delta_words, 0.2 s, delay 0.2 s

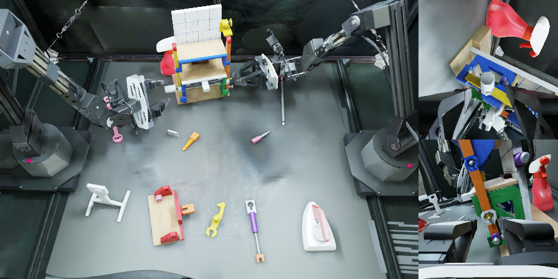R 79 726 690, -98 0 -20, -19 27 95, 29. L -139 714 626, 56 35 75, -11 -87 49, 45. Camera 810, -1 84 54, 100 1 0

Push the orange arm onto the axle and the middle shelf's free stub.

R right 0 open 1 L right 9 down 7 away 13 tipaway 0 open 1
